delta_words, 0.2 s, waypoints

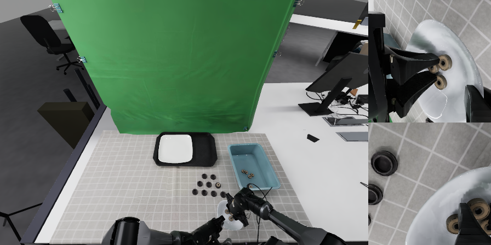R 226 851 198, -1 100 -1, 43 -1 -90, 23. L 157 840 155, 63 66 40, -55 75 -37, 3. Camera 923, -1 72 69, 100 2 0

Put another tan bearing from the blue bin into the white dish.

R right 3 down 1 away 2 tipright 1 open 12 L close 3
